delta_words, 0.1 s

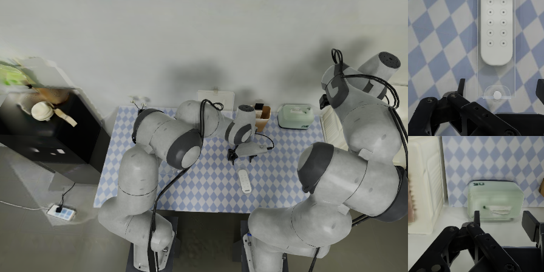R 563 817 597, -1 98 19, -100 -2 5, 57. L 201 1091 439, 5 94 -35, -99 -1 -17, 87. Camera 1136, 1 88 48, 100 -1 0

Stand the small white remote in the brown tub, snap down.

R right 0 close 1 L down 15 away 2 tipaway 1
